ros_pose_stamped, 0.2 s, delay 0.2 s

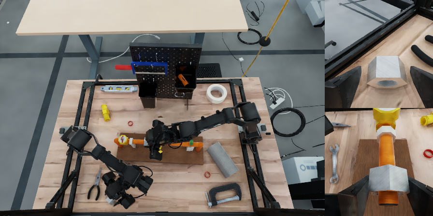R -44 69 111, 5 75 -66, 100 -6 0, 42. L -293 241 26, -56 58 -59, 72 69 -1, 63. Camera -314 -31 1029, 45 2 -89, 0 -100 -3
right_pose: {position: {x: -0.0437, y: 0.0687, z: 0.1111}, orientation: {x: -0.665, y: -0.624, z: -0.300, w: 0.281}}
right_gripper: {position: 0.0419}
left_pose: {position: {x: -0.2928, y: 0.2409, z: 0.0262}, orientation: {x: -0.349, y: -0.819, z: -0.176, w: 0.420}}
left_gripper: {position: 0.0628}

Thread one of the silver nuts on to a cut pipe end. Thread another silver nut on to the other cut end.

right_pose: {position: {x: -0.0431, y: 0.0782, z: 0.1119}, orientation: {x: -0.664, y: -0.623, z: -0.302, w: 0.283}}
right_gripper: {position: 0.0285}
left_pose: {position: {x: -0.2928, y: 0.2408, z: 0.0260}, orientation: {x: -0.349, y: -0.819, z: -0.176, w: 0.420}}
left_gripper: {position: 0.0635}
